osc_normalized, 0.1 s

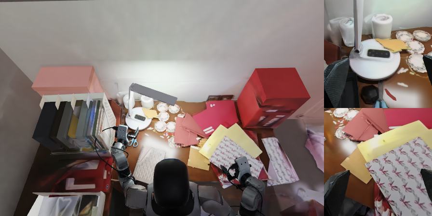R 164 -281 177, 76 33 -57, 37 -93 -4, 82. L 369 222 156, 92 -24 -30, -24 -97 2, 82. Camera -91 22 1084, 53 2 -85, 0 -100 -2

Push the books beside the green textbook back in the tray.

[0.000, 0.000, 0.000, 0.000, 0.000, 0.000, -1.00, -0.066, 0.037, 0.022, -0.001, -0.001, 0.011, -0.02]
